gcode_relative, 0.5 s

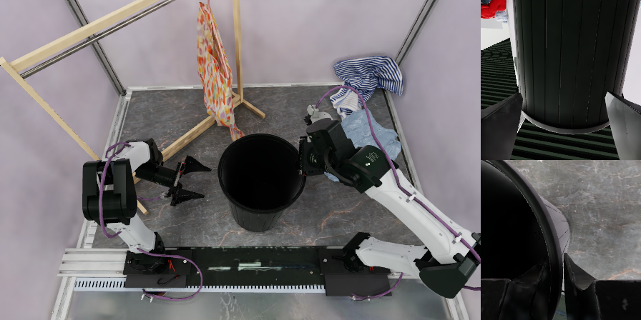R 219 -129 255, 63 32 -71, 22 -95 -23, 11. L 199 151 174, -17 -92 -36, 98 -17 -4, 84. Camera -178 7 963, 50 4 -87, 0 -100 -4

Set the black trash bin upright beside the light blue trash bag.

T1 G91 G1 X0.3 Y-0.8 Z-0.5 A0.0 B0.0 C0.0 S0.0
T2 G91 G1 X0.0 Y0.0 Z0.0 A0.0 B0.0 C0.0 S84.2
